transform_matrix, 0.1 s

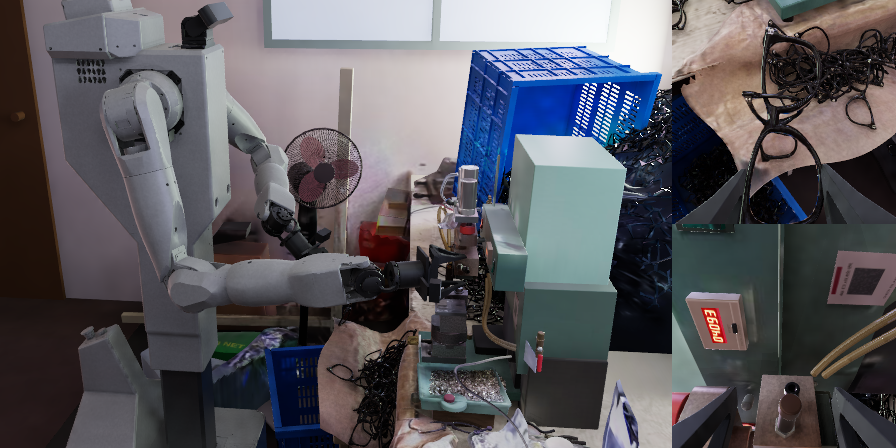R 751 -326 309, 95 31 0, 0 0 -100, 59. L 418 -11 130, 70 -30 -65, -41 -91 -2, 47. Camera 642 -1749 927, -11 93 -34, 99 11 0
right matrix: 0.305 0.005 0.952 0.751 -0.952 -0.001 0.305 -0.326 0.003 -1.000 0.004 0.309; gripper: 0.059
left matrix: 0.588 -0.412 0.696 0.418 -0.280 -0.911 -0.303 -0.011 0.759 -0.017 -0.651 0.130; gripper: 0.047

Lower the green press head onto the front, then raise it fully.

right gripper: 0.060
left matrix: 0.621 -0.389 0.681 0.413 -0.266 -0.921 -0.284 -0.038 0.738 -0.005 -0.675 0.108; gripper: 0.030
